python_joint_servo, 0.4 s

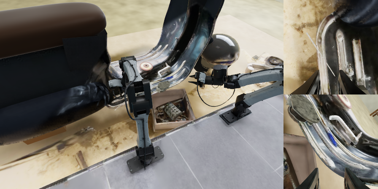R joints 33 63 22 20 -2 -43, 291 -145 93, 77 53 -36, 62 -47 63, 34. L joints -12 111 103 -82 -21 -96, 369 326 91, 7 35 -93, 99 -11 3, 25. Camera -217 462 769, 59 -28 -76, -43 -90 0
right.servo_j([0.581, 1.094, 0.386, 0.347, -0.028, -0.757])
right.gripper.move(0.034)
left.servo_j([-0.204, 1.934, 1.790, -1.432, -0.368, -1.668])
left.gripper.move(0.025)

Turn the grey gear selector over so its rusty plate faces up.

right.servo_j([0.602, 1.436, 0.356, 0.937, -0.216, -0.982])
left.servo_j([-0.191, 2.068, 1.880, -1.547, -0.343, -1.999])
